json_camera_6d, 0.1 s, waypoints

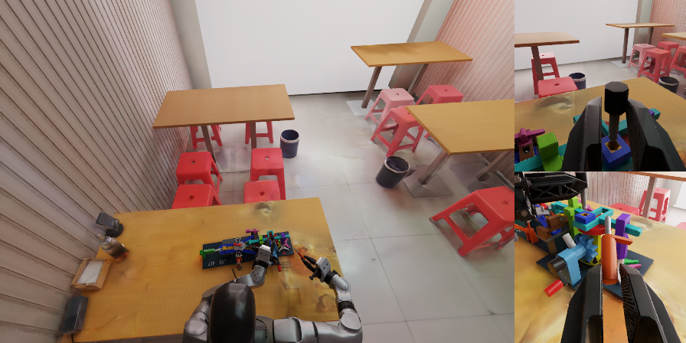R 200 372 936, -70 -41 59, 70 -55 46, 11. L 65 298 971, 36 -71 60, 93 25 -27, 15. Camera 1085, -3 -67 -74
{"right": {"position": [0.200, 0.372, 0.936], "rotation": [-0.135, -0.732, -0.668, 0.702, -0.546, 0.457], "gripper": 0.011}, "left": {"position": [0.065, 0.298, 0.971], "rotation": [-0.044, -0.658, -0.752, 0.931, 0.246, -0.270], "gripper": 0.015}}

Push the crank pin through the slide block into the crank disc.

{"right": {"position": [0.200, 0.372, 0.936], "rotation": [-0.126, -0.731, -0.670, 0.700, -0.544, 0.462], "gripper": 0.000}, "left": {"position": [0.066, 0.300, 0.973], "rotation": [-0.039, -0.657, -0.753, 0.930, 0.253, -0.268], "gripper": 0.000}}
